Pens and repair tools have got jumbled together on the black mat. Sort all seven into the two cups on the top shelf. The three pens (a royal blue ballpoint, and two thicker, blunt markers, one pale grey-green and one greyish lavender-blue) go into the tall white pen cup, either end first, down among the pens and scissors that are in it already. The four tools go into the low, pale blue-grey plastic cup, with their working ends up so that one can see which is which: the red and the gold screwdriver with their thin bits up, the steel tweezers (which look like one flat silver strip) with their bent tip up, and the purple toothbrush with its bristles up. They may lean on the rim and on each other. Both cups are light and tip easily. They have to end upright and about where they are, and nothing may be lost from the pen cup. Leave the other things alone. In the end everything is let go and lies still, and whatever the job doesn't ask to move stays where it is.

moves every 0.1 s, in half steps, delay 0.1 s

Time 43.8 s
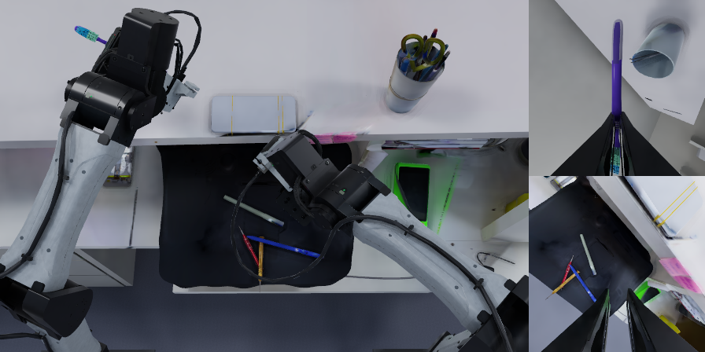C569 R514720327487592538562478575025 L442670368460552575443550435010

R388606418429426488500 L476458496510494508500
R405600428440438493500 L476458496510492508500
R437578448461458500500 L480466495508494506500
R455560468476474504500 L486476495507496502500
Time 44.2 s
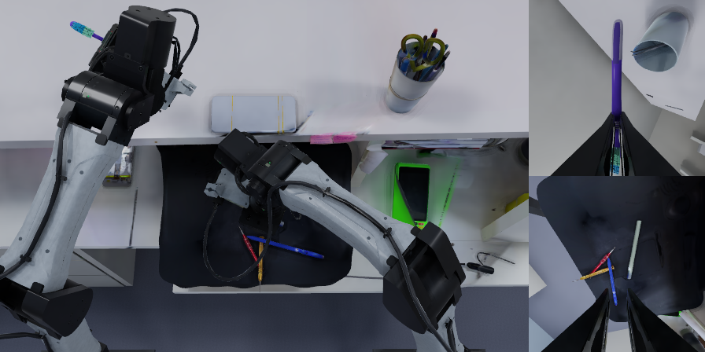C569 R499737318491600498531505595025 L440667369458550576442550436010

R475534477486486504500 L493488496
R481520484493492504500 L497492495
R486514485494494502500 L498494494
R490514484494494500500 L499494496
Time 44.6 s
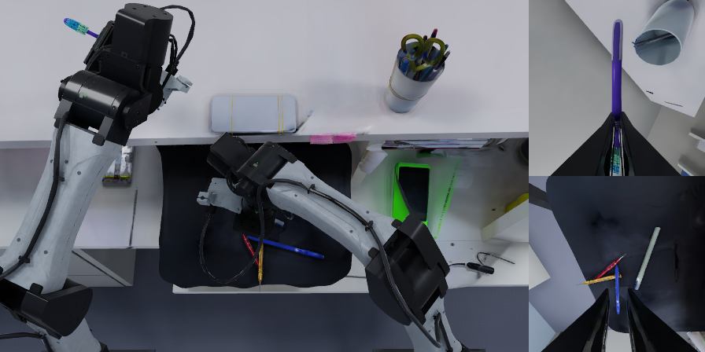C569 R496741316490599492525510596025 L439665369456548576442550435010

R490514484494496500500 L499494496
R490514484494496500500 L499494496
R492514486494496500500 L499496496
R496512491 L499496496
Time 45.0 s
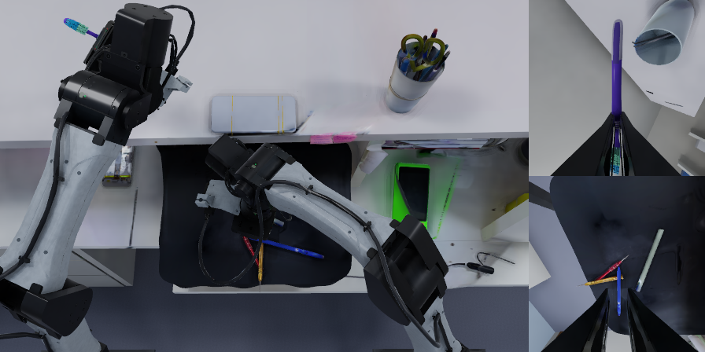C569 R495742315489599491523512596025 L439665369456548576442550436010

R499506496 L499498496
hold
L502508499
L502510501
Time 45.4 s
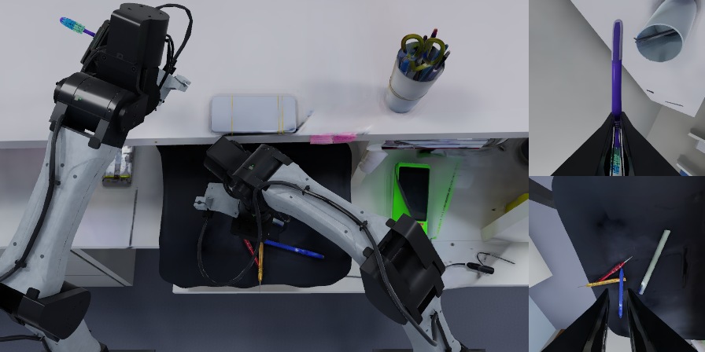C569 R495743314489599489523513597025 L438663368457547577443552436010

L502508501
L502504501
L502504501
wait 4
R502514501 L489502499494492508500
R504528501499502498500 L478502495489484515500
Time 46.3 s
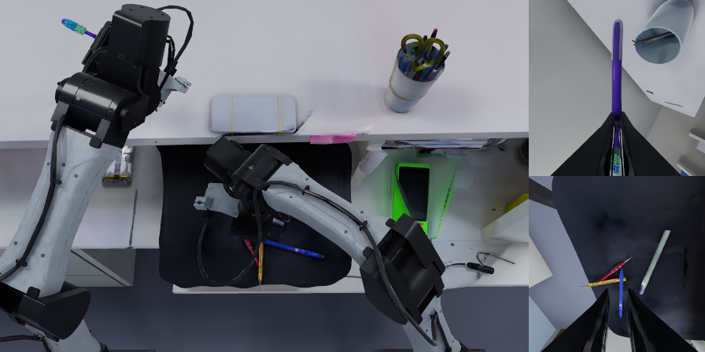C569 R495743314489599489522513597025 L438665368457548576442550436010

R511552501498504499500 L464494503494470524500
R522574498495506495500 L455492516500458531500
R524576496494506493500 L441508511490458542500
R521566492494504493500 L431516504482462548500
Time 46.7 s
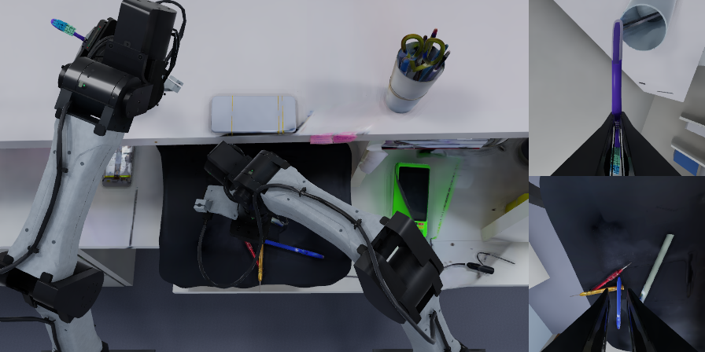C569 R494749315488599490522512597025 L433664366443547567445538426010

R517548494495504495500 L435510488482472542500
R515538496497504497500 L447500481488480532500
R514526496497504497500 L489518488497490519500
R515518496497504497500 L522538496505498511500
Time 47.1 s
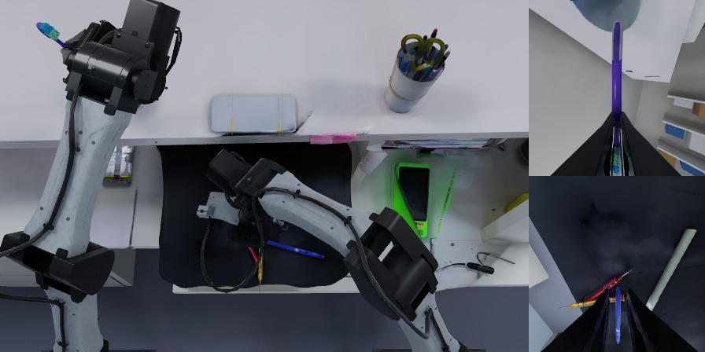C569 R494756315489599489522513597025 L425667365427542554449520416010

R515514496497504497500 L526542495510500506500
R515512496497504497500 L521538486507500504500
R514510496497504497500 L510524483505498505500
R514510498497504497500 L507514488505496503500
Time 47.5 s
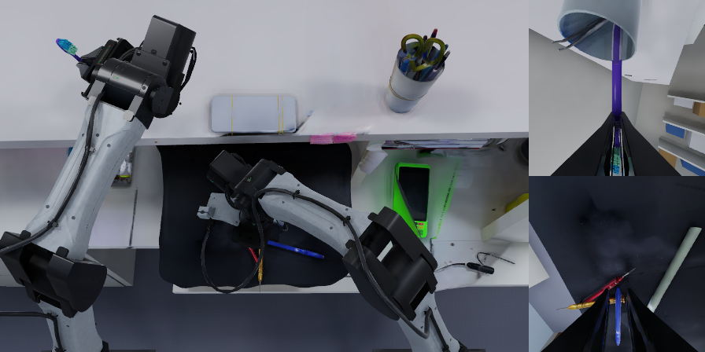C569 R495757314489599489522513597025 L427677365426540555448519416010

R512508499498504499492 L499508498505494505500
R509506502498504499492 L494506508505492505500
R505502503500504500495 L494504508503494505530
R503498503 L500502506502496506530
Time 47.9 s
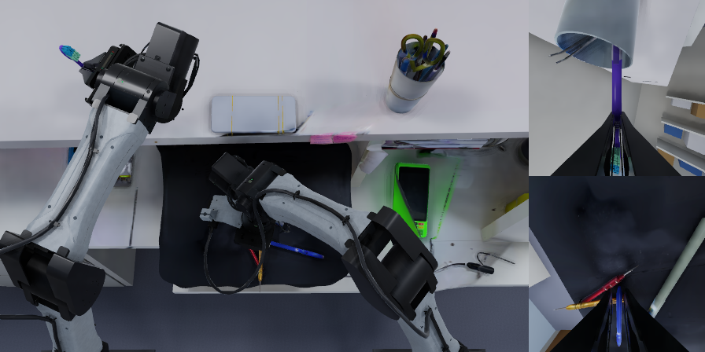C569 R496758314490599488523514596018 L428680365426540554449520416016

R501498502500502500488 L500504506500496506516
R501496502500502500488 L499504504500496506500
R499496502 L514490496498498507500
R499496502 L526478489498502507500
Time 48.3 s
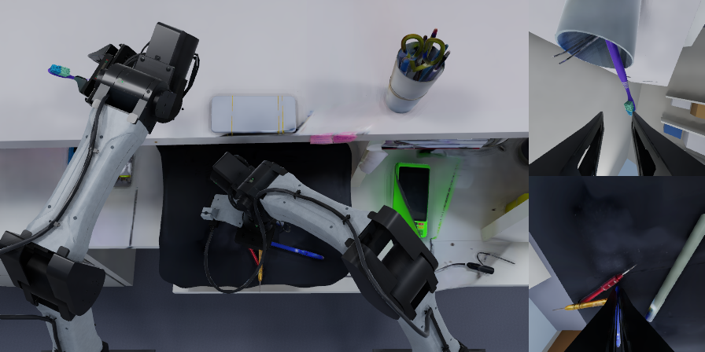C569 R496758314490599488524514596006 L427679364425540553450519416039

R493454506503500505500 L531464486504500501500
R487412512508500508500 L534456481507500496500
R489372521514508513500 L512462468521490476500
R490342534523514517500 L490470453533482458500
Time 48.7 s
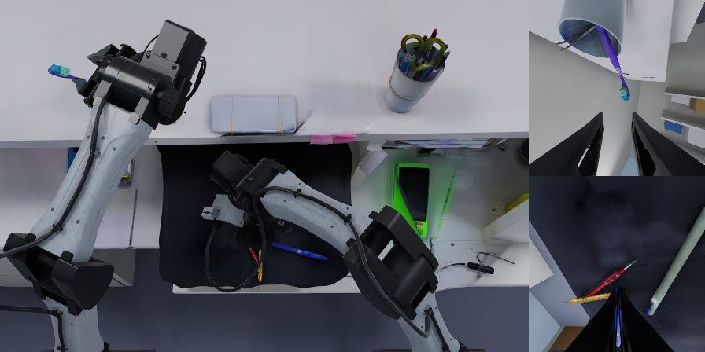C569 R497755313492599486525515596006 L430673360425541553450517415039

R512326546536532526500 L464494456542468433500
R531328556546548533500 L442502453550456415500
R555342560548562535500 L419520457549444404500
R569362558546568533500 L418542464546442399500
